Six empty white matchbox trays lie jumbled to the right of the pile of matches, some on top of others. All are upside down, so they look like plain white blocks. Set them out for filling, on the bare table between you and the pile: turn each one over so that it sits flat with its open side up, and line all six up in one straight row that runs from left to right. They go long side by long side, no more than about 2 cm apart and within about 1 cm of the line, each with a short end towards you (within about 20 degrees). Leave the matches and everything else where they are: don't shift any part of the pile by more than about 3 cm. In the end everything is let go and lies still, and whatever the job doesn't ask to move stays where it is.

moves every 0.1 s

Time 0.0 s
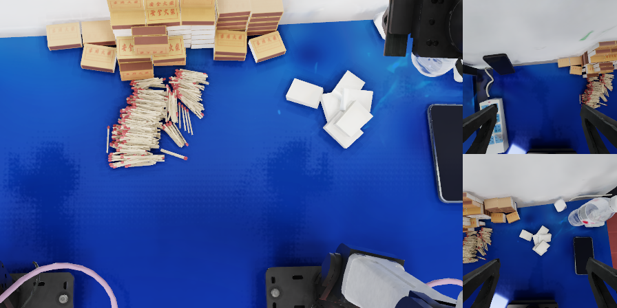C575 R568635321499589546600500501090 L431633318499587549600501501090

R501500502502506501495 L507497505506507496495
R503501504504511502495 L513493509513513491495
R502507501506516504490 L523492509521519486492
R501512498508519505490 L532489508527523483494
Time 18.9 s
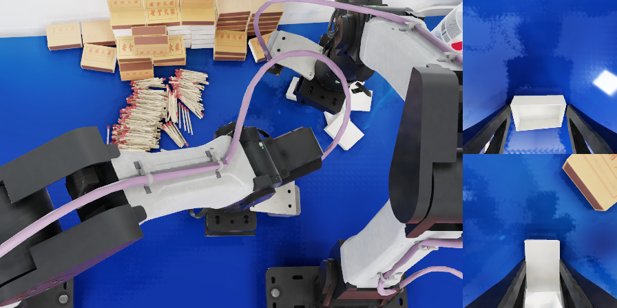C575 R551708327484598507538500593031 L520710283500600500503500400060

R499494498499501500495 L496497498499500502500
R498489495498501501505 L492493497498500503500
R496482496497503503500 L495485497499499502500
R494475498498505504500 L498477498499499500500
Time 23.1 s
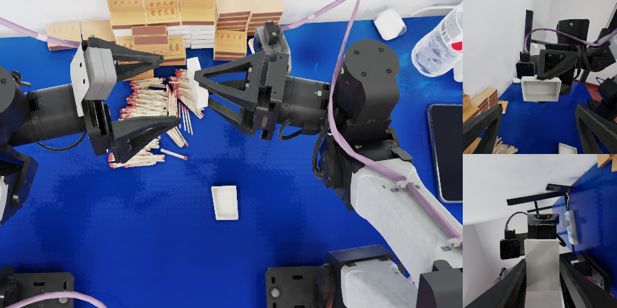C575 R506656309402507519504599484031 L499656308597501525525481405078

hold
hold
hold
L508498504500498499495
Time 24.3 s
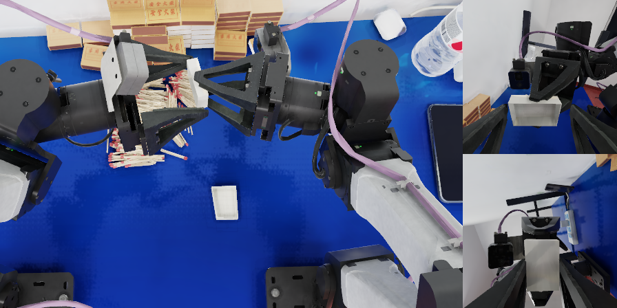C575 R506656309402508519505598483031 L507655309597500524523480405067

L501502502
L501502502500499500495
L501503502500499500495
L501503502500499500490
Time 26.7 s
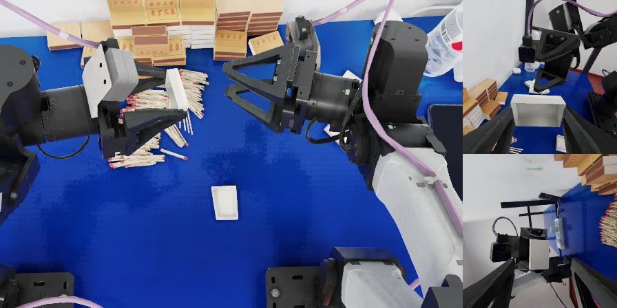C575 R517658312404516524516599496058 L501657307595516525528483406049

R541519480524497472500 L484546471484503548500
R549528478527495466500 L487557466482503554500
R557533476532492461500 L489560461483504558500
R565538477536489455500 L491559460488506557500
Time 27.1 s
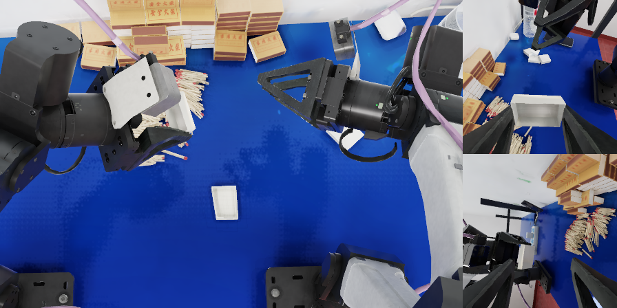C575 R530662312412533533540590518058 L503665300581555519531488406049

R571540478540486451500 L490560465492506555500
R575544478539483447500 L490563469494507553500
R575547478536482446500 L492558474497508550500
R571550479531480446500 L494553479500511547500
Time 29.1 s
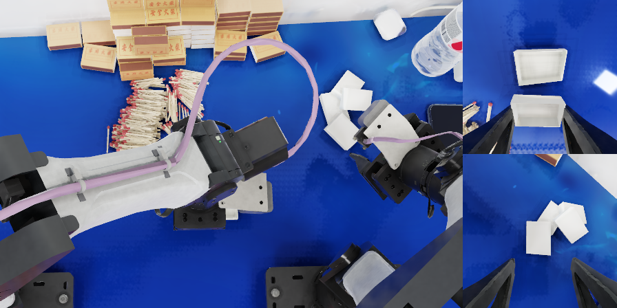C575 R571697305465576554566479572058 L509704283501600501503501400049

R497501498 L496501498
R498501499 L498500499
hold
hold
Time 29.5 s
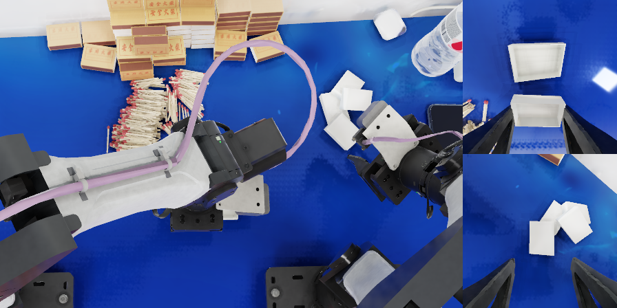C575 R570698304464577553566481573058 L508705282499600500503500400049

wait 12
R501504512502502498500 L506505502501500498500
R501509524504504497500 L510510503502500497500
R497515525504503497500 L509513503502500497500
R498518521503503497500 L505515501
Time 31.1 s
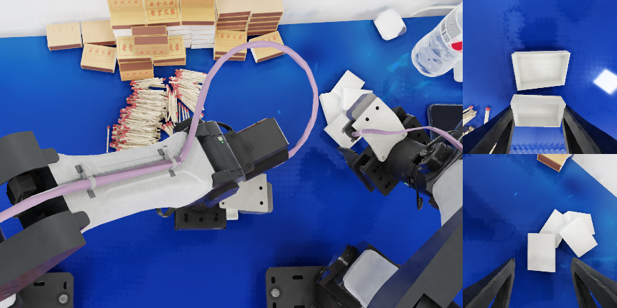C575 R567701308462575554566481573058 L510707283501600501503501400049

R501516515502503497500 L501513499500500500500
R503514511501502496500 L498512497
R504510508501502496500 L497510497
R504509506500501496500 L497507497
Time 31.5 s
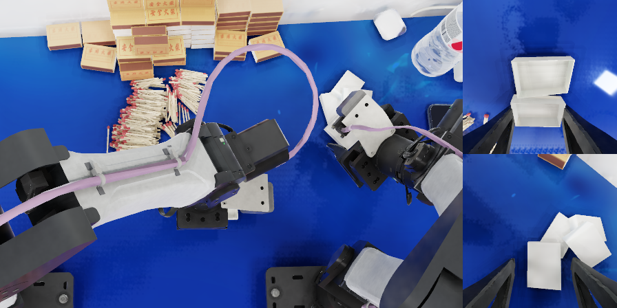C575 R565705311461575554566482573058 L510708284501600501503501400049

R504507504500501496500 L497506496
R504507503500501497500 L496506496
R504506502500501497500 L496506496
R504505501499501497500 L497505497
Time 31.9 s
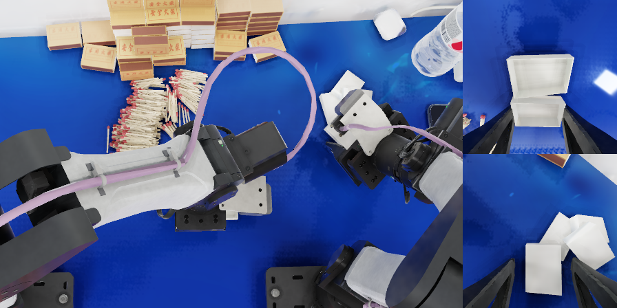C575 R565706311461575553566483573058 L510709283501600501503501400049

R504504500500501497495 L499503498500500501514
R504503500500501496495 L499502499500500501512
R504503500500501496490 L499501499500500500508
R504502501500501496490
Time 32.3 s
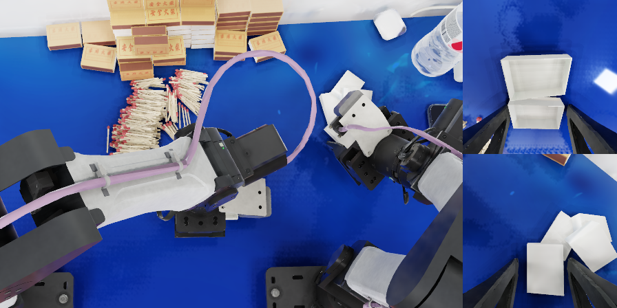C575 R565707311462575553566483573049 L509710282500600500502500400060

R504501501500500497490
R504500501500500498490
R502500501500500498490
R502500501501500499490
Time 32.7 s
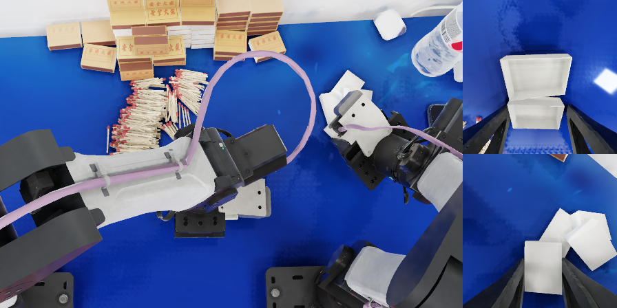C575 R565707311463576553566482573035 L509710282500600500502500400060

R501499501501500499490
R501499501501500499490
R500499500500500500495
R500500500500500500495
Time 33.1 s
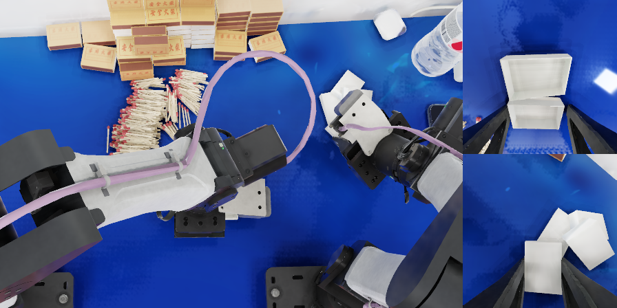C575 R566707311464576553566481572035 L509710282500600500502500400060

R497495495498500502495 L496494499499499502500
R494491491496499504505 L493489497498499503500
R493484490495501507500 L496481497498499501500
R493479490494503509500 L500474499499499498500
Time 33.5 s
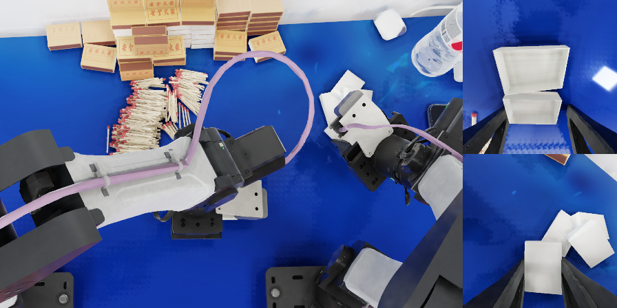C575 R565704310463577552567483573035 L507710281497600499503499400060

R489473492492507517500 L509468502499496489519
R486469493489512526500 L516464504500494481519
R476462495484517536500 L515458505498491472510
R468455496480520543500 L509456506497489466500
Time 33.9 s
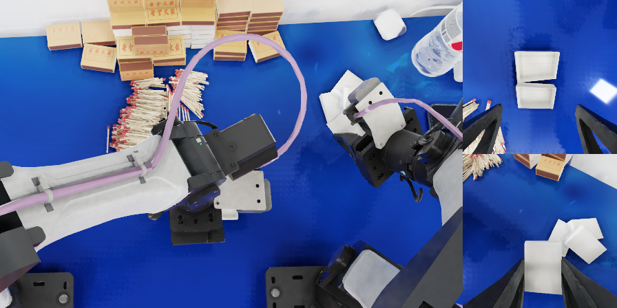C575 R563696309454574550576503565035 L509700282514599500509498400079

R457451499478519547500 L504451510496489461500
R451449502477519548500 L505446513497490457500
R443450505475515548500 L504443518499492454500
R442450507475514547500 L503442520501494453500
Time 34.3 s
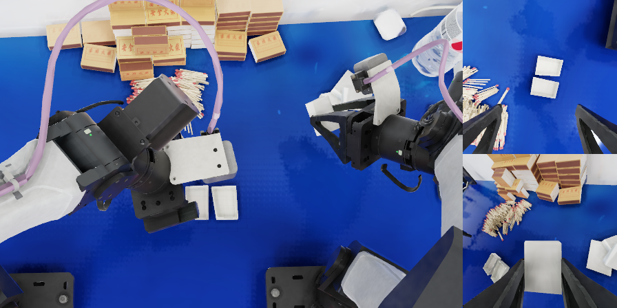C575 R549683310434561544574546549035 L504687287549587503524490403079

R441449511476511545500 L501439524504497452500
R441448513477508544500 L501436527507499450500
R441447513477505542500 L499432531512500450500
R441447512476502541500 L498428533516501450500
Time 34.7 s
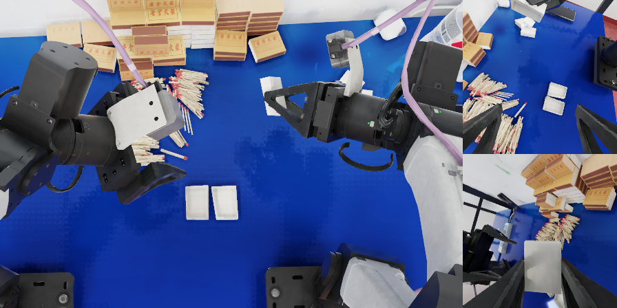C575 R529670312416541536552580531035 L500675297580558515531481407079

R443451505472501540500 L498430529516501452500
R445451502469499540500 L497433526515501454500
R453455499468498537500 L501438518518502460500
R457456497467496535500 L504441514521502465500
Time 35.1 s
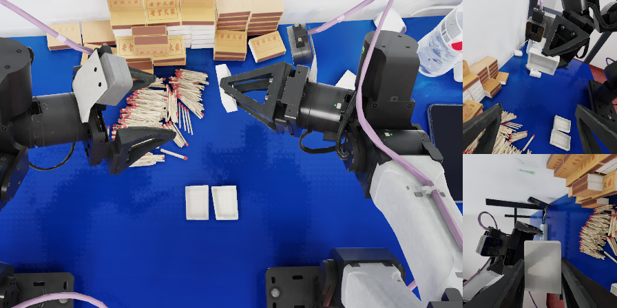C575 R514663311406522527524597504035 L497665306594523525530474408079

R467467496473495526500 L507456508518502475500
R475479495479495519500 L507471506515502482500
R487485497489497511500 L504476502513502488500
R495487500497499506500 L502476501512502492500
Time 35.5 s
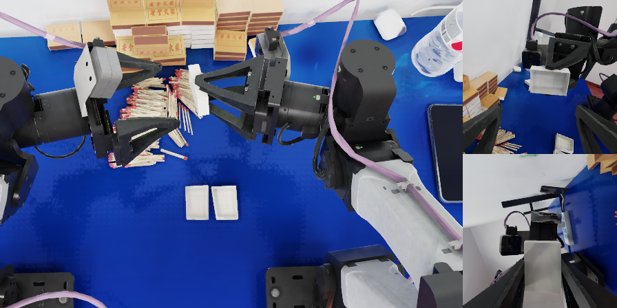C575 R507659309403511520507598481035 L499662309596507526527473408079

R498488502501499504500 L501474498513502494500
R498491501503499502500 L501480498510502496500
R499494500503499502500 L501485498508502497500
R499495500503499501500 L501488498507502498500
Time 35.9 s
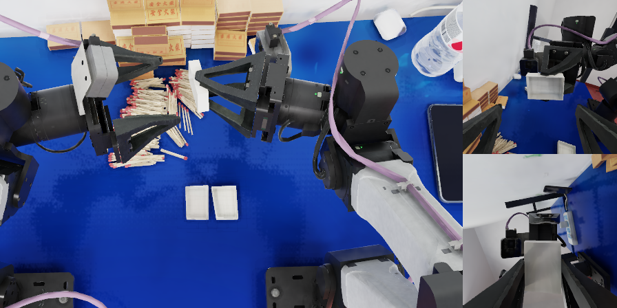C575 R507657309402509520505598481035 L499659309597503526526478406079

R499496500503499501500 L501490498506501499500
L501494499504501499500
L500495499
L500496500
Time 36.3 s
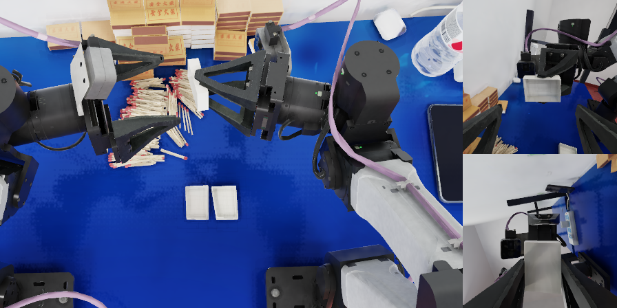C575 R506656309402507519504599483035 L499657308597501525525481405079

hold
hold
hold
L506499503495498500495
R500500500 L512499506490497500495
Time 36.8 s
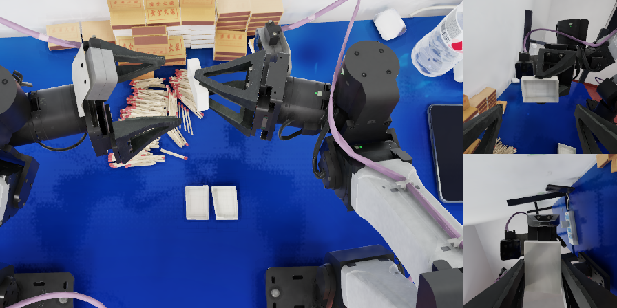C575 R506656309402507519504599483035 L500657307597501524523480405076

L518498507492497500490
L520497510495497500491
L516500510497497501495
L513504509496497501500
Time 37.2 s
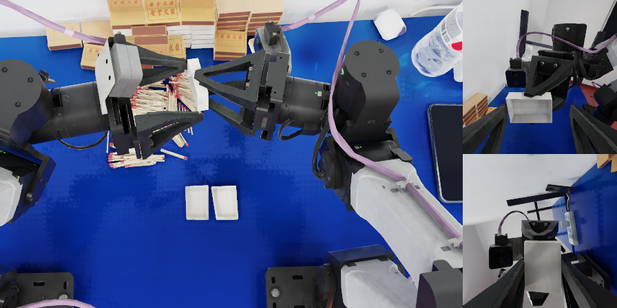C575 R506656309402507519504599483035 L506654307598500522521479405067

L507506509496497501500
L504507507496498501500
L501505507497498501500
L501503507498498501500
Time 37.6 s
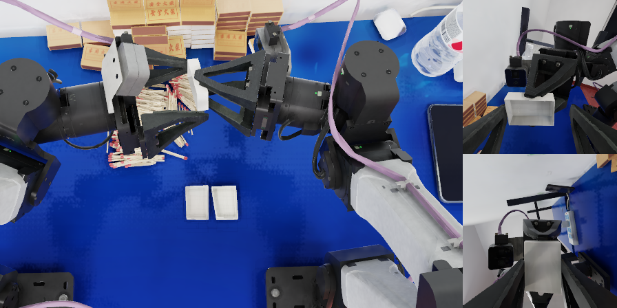C575 R506656309402508519504598483035 L507655307598501522522477405067

L501502506498498501495
L501503506498498501495
L501503505498498501490
L500504503498498501490
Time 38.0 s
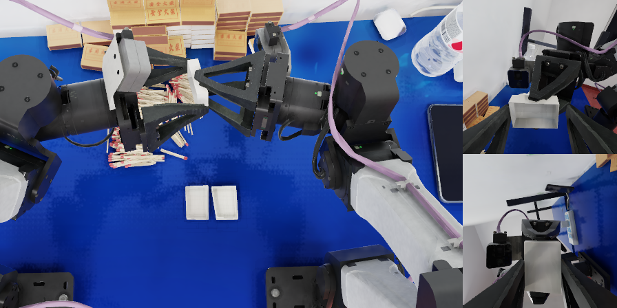C575 R506656309402508519504598483035 L508655309597502524523476406056

L500503502498499500490
L500501501499500500490
L500500500500500500490
L500499499500501500490
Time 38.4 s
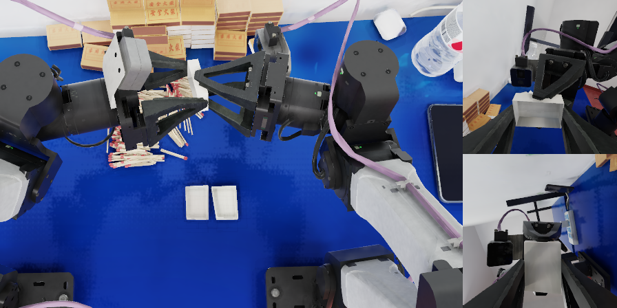C575 R506657309402508519504598482035 L508656309597503525525475406047

L500499499500501500495
L500499499500501500495
R500498501501500500528 L500499499501500500495
R500498501501500500528 L500499499501500500505
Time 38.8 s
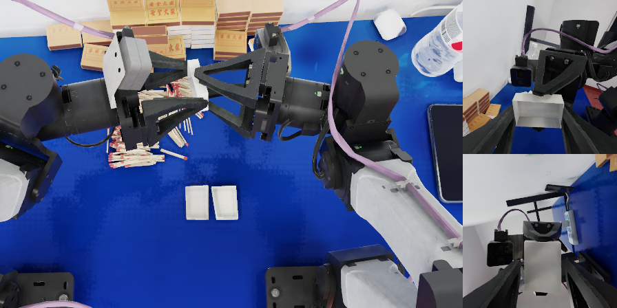C575 R506657309402508519504598482053 L508656309597503525525475406047

R500499500501500500517
hold
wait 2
R505501499500499500500 L494503496499501501500
R509504498499497500500 L489507493497503502500
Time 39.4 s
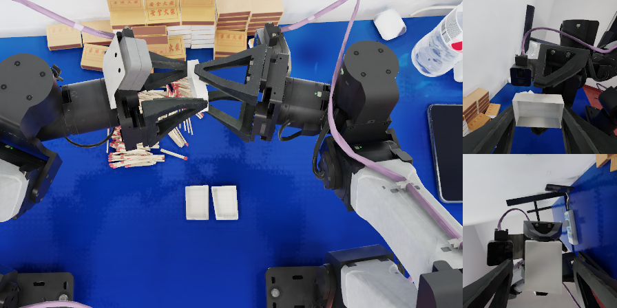C575 R507657309402508518505598483062 L507656309597503524524474406047

R516507500496499499500 L484516490494503507500
R521509503493502498500 L480525489492502512500
R524512503488507495495 L480528485493501521500
R525515500485511492495 L480528484495502528500
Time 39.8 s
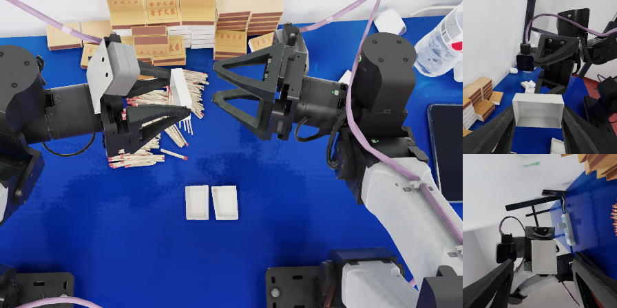C575 R513658311403512523507597478059 L502658307596514524526475407047

R534517497482516489495 L479533476493504538500
R544522497479521485500 L475545469488504547500
R556527499476524483500 L474558463485503553500
R561531497473525483500 L474561459486504556500
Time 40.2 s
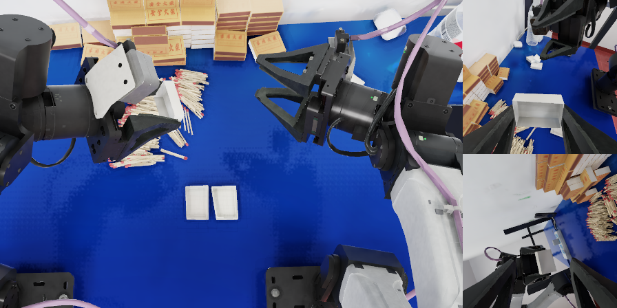C575 R528660314414528543513593465056 L499662302585548521532483407047

R565537497472526483500 L476559459491506555500
R566539496472525483500 L477558466495506552500
R567542498472526483500 L479559471497508550500
R568542500473526482500 L482556477499509548500
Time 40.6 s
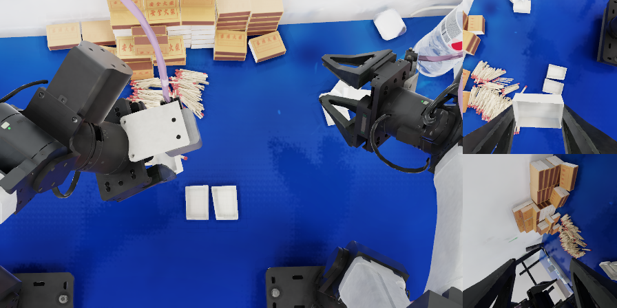C575 R550669317436553557514580441056 L498677290555583509526493404047

R567545500472528482500 L485554482501511546500
R568547501471530482500 L488552484501513544500
R561548500471531483500 L489548488501512538500
R556548502472532484500 L490542491501511533500
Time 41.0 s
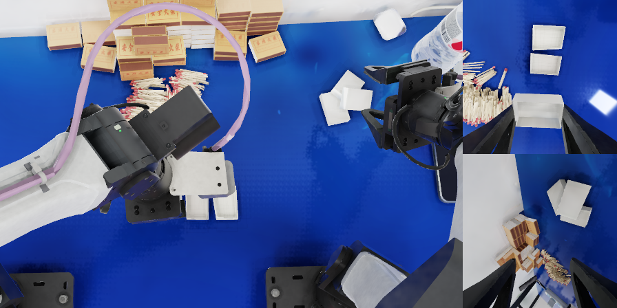C575 R568682318463576553509560420056 L499693284518598502510500400047

R541543502475527486500 L492532496501508524500
R529539502478523489500 L495524498500506517500
R513529501484516493500 L493521499500503511500
R505522500488511496500 L492521497499501507500
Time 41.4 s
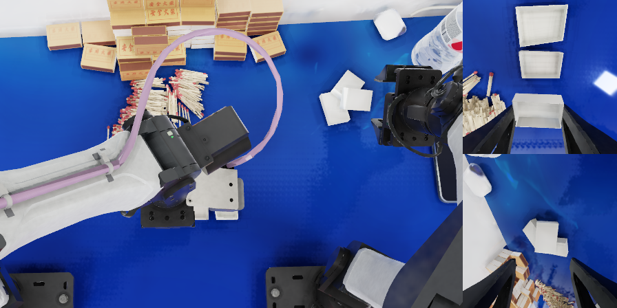C575 R574693319480588542500543410056 L500700283504600501503501400047

R502514499492508498500 L491516496499500505500
R502511496493506499500 L490513495498500505500
R503508495495505500500 L489511495498500505500
R502507495495504501500 L488510495497500506500
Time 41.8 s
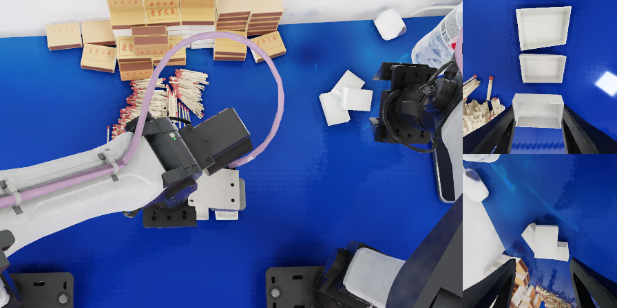C575 R574694320483590541499541409056 L500701283504600502503502400047

R501507495495504501500 L487510494497500506500
R501507495496504502500 L487510494497500506500
R501505496496503501500 L489508495498500505500
R500503496497502501500 L492505497499500504500
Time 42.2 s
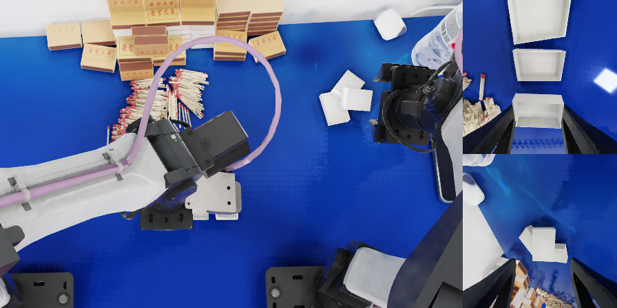C575 R575695319483591539496539408056 L498704282501600501503501400047

R500502497 L495502498
R499501498 L496501498
L497500498
L498500499
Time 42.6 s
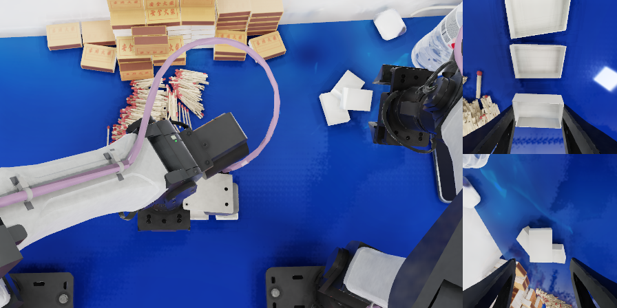C575 R575696319483591537495537407056 L497704282500600500503500400047

hold
hold
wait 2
R501507510503500500500 L505506502501500498500
R503514519506500499500 L510512504501500497500
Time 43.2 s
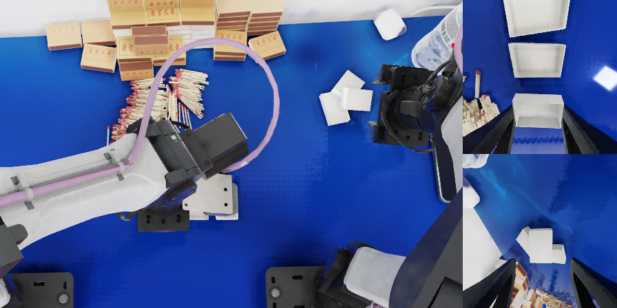C575 R575697320483591537495537407056 L497705282499600500503500400047

R501520519505500499500 L509515504501500497500
R498521515504500499500 L507514503
R496519508 L506510502
R496516504501501500500 L505507502501500498500
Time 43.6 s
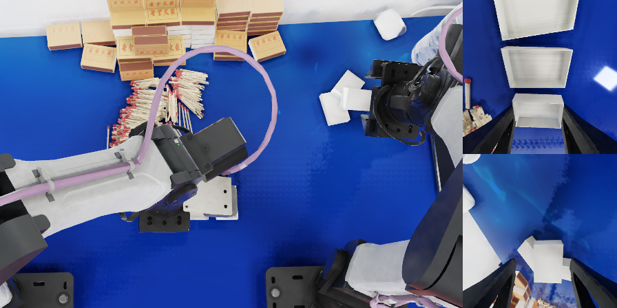C575 R574702324483591539495539408056 L498709282499600500503500400047

R497512502 L505505502
R497511501 L504503501
R497509499 L504502501
R497509498500500500500 L504502501
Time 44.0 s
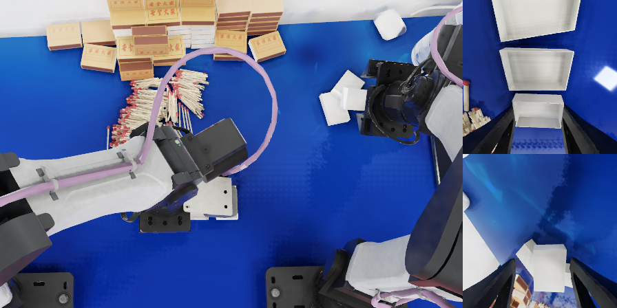C575 R573704325483590540495539408056 L498709282499600500503500400047

R498507497 L504502501
R498507497 L504502501
R498506496499500500495 L503502501500500499514
R498506496499500500495 L503502501500500499513
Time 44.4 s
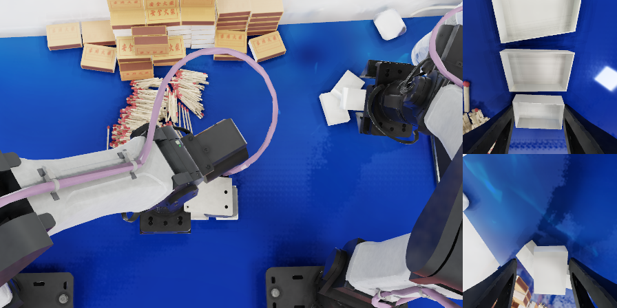C575 R573705325483590540495539408053 L498710283499600501503501400055

R498505495499500501490 L502501501500500499509
R498505496499500501490
R499504496500500500490
R500503498500500500490
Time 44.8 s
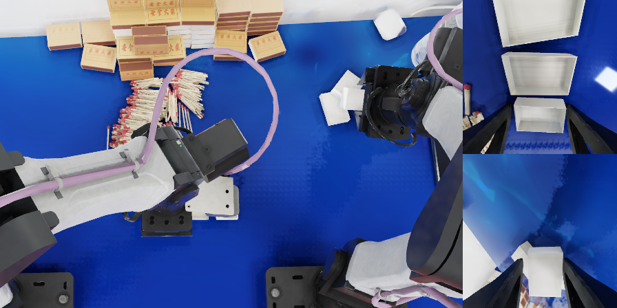C575 R573706324483591539495538408039 L498710283500600501503501400059

R500501499500500500490
R501499501501500500490
R501499501501500500490
R501499501500500500490
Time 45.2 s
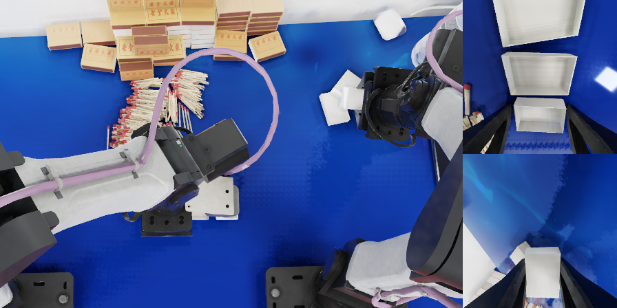C575 R573706324483590539495539408032 L498710283500600501503501400059

R501500500500500500495
R501500500500500500495
R500496496499499501495 L496494497499500501500
R498491493498499501505 L492489494497500503500
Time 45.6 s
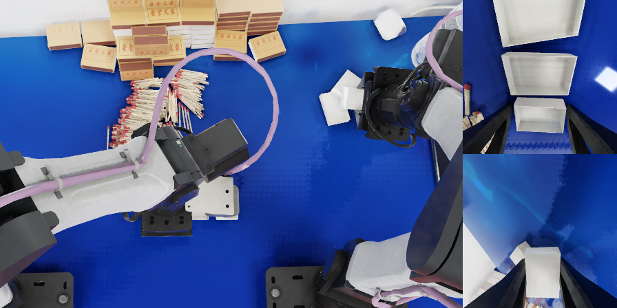C575 R573706324483591539495538408032 L498710283499600501503501400059

R497483493500496503500 L495482495497499501500
R498475495503494503500 L499474496498499499500
R494467499510489507500 L508468499498497490520
R489463501516484511500 L514465501498495482520
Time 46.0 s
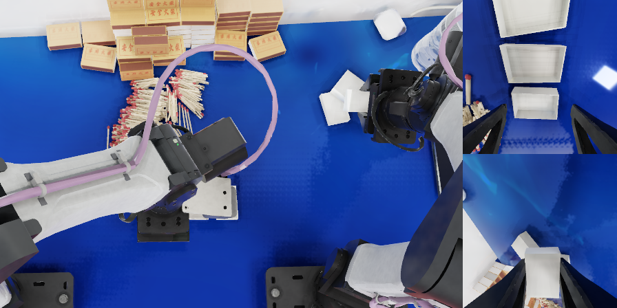C575 R572701322478589540497541409032 L498706281501600499503499400074

R477456498523479516500 L513460502496492473510
R466449496527475520500 L509457503494490467500
R452444495530473522500 L506452507494490461500
R441444492530473523500 L509447510495492457500
